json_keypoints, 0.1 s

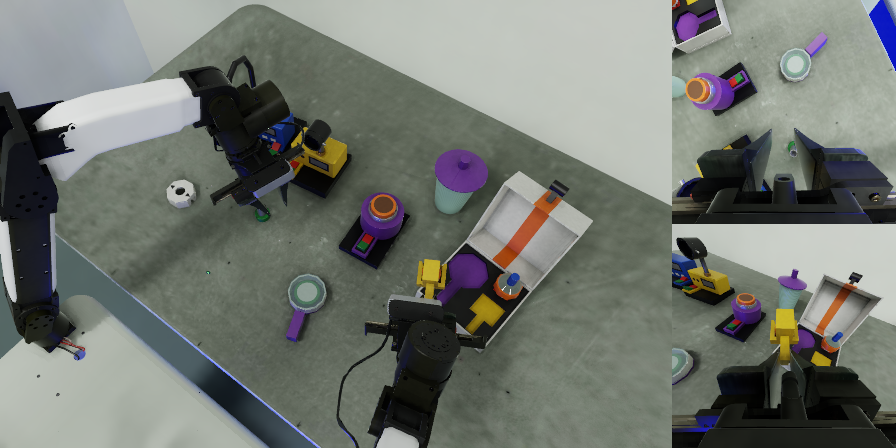R 383 -199 111, 82 28 -49, 41 -90 16, 12. L 379 107 112, 1 -33 -94, -91 39 -15, 30. Camera 80 -241 821, 40 29 -87, 59 -81 0
{"right": {"points": [284.5, -233.1, 170.0, 376.6, -184.7, 108.2, 389.7, -213.2, 113.4]}, "left": {"points": [377.6, 147.0, 224.9, 355.9, 116.9, 108.0, 401.7, 97.0, 115.6]}}

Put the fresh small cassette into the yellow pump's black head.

{"right": {"points": [311.8, -250.6, 151.8, 408.6, -236.3, 81.5, 410.1, -256.2, 82.4]}, "left": {"points": [390.7, 160.4, 193.0, 364.2, 162.4, 72.7, 416.9, 143.2, 73.9]}}
